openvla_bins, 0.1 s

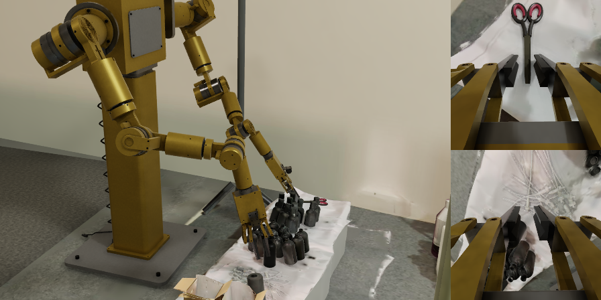R 116 325 1661, 24 90 37, -96 28 -6, 21. L 299 201 2208, 55 79 28, -3 35 -94, 26. Camera 966, 0 -94 -34

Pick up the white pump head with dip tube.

130 136 132 128 128 128 51 127 122 123 127 129 128 77
